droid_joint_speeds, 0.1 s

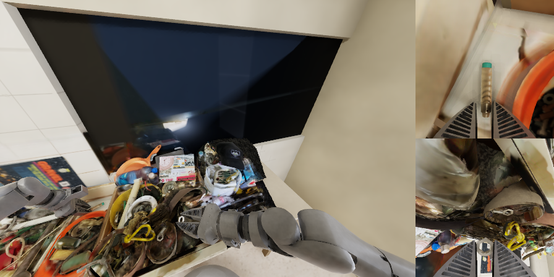R joints -55 -57 -37 -159 -144 47 -2, 285 122 221, 32 81 -50, -94 33 -6, 23. L joints 43 64 5 -47 12 -4 -59, 434 711 22, 32 4 -95, -74 -61 -28, 22. Base. Camera 51 24 711, 86 0 -50, 0 -100 0

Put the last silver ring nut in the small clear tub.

[0.17, 0.21, -0.22, -0.04, -0.02, 0.41, 0.12, 0.85, -0.01, 0.00, 0.01, 0.00, 0.01, 0.00, -0.01, 0.81, 0.000, 0.000, 0.00]
